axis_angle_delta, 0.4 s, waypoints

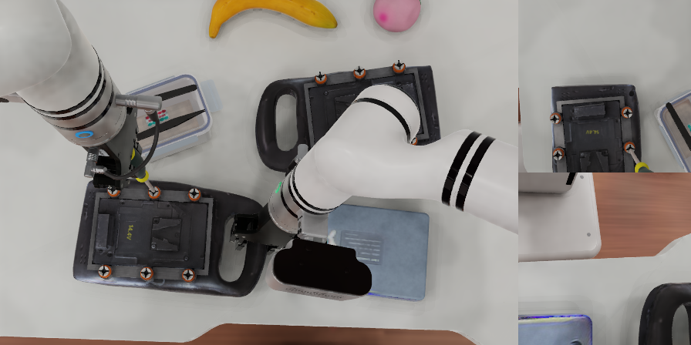R 258 65 43, -13 35 -93, 9 93 34, 35. L 313 183 229, 2 5 -100, 100 -9 2, 19. Camera 139 9 800, 27 7 -96, 2 -100 -7

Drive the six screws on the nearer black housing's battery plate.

right position: 0.0 0.0 0.0; gripper: 0.0
left position: 0.0 0.1 -0.6; rotation: 0.00 0.03 -1.00 16.5; gripper: 0.0
